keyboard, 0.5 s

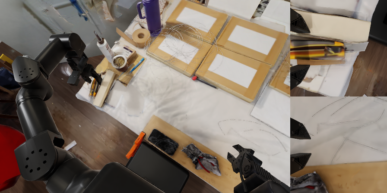R 273 799 -9, 5 95 30, -61 26 -74, 29. L -463 871 412, -2 99 -14, -98 1 20, 66. Camera 915, -15 94 32, 99 16 0

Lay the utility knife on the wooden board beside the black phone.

L> r1 x4
